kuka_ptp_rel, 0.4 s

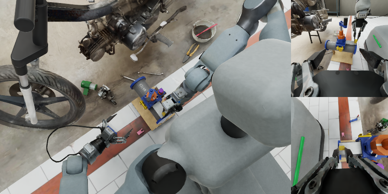R joints 9 53 -97 123 56 -33 8, 178 35 226, -5 49 -87, 100 6 -3, 18. L joints 109 -18 -28 -97 -42 -34 49, 237 225 299, 24 -91 -35, -96 -27 2, 100. Camera 48 229 1376, 21 -13 -97, -53 -84 0

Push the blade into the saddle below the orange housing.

R: PTP_REL {A1 2.26, A2 1.10, A3 -2.14, A4 -0.19, A5 1.75, A6 1.78, A7 0.70}
R: GRIP(0.0)
L: GRIP(101.3)
